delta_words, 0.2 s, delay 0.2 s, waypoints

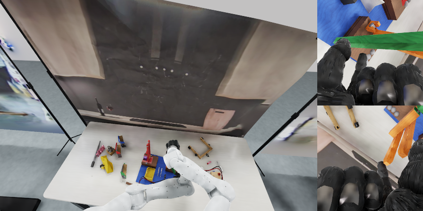R 113 996 525, -8 100 0, -25 -1 -97, 53, tips -18 -108 188, -18 -178 187, -4 -125 121, 9 -127 110, 20 -126 101. L 151 1178 458, -31 95 6, 18 0 98, 24, tips 3 123 185, -2 165 184, 1 125 124, 13 124 111, 23 124 101. Camera 1274, 1 71 71, 100 -1 0

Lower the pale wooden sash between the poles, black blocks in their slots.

R right 29 up 27 away 11 tipaway 3 cw 4 tipleft 3 open 4t500500500i500500500l500500500 L left 22 up 22 near 54 tipaway 0 open 4t500500500i500500500l500500500
